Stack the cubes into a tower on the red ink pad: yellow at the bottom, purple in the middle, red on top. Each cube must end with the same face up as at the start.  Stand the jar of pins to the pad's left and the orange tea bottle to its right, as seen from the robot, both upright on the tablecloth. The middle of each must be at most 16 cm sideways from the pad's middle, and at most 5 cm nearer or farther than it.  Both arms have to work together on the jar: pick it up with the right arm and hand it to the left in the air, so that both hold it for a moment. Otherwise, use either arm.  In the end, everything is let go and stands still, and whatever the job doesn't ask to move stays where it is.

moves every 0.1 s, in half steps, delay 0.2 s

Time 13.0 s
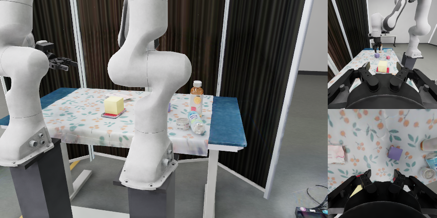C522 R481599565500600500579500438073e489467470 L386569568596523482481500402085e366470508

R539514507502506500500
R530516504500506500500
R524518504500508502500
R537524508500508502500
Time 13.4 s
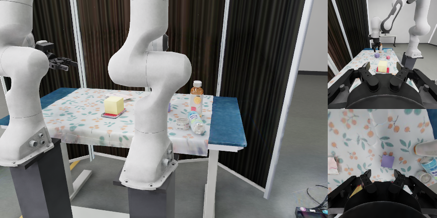C522 R492602566500600500574500433073e492468473 L386569568596523482481500402085e366470508

R524516506
R508512503502502500500
R502512502502504500500
R510520499
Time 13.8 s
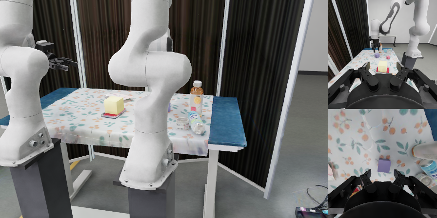C522 R498606567500600500571500430073e493470476 L386569568596523482481500402085e366470508

R512518501500502500500
R508512503500502500500
R506508502
R504512500500502500500
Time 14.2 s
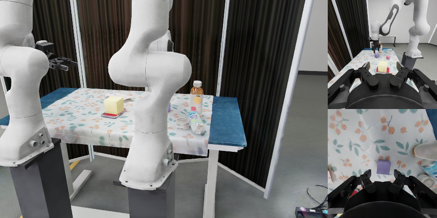C522 R499609567500600500570500428073e494471478 L386569568596523482481500402085e366470508

R504514502502504500500
R502512502
R502506500
hold
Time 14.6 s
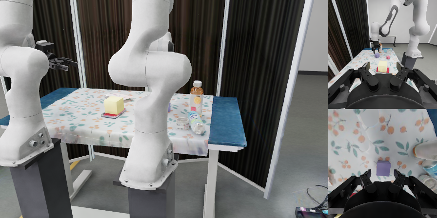C522 R500611567500600500568500427073e494471480 L386569568596523482481500402085e366470508

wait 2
R500506498500506500500
R500514496500514500500
R500528498500512500500
R500536500500506500500
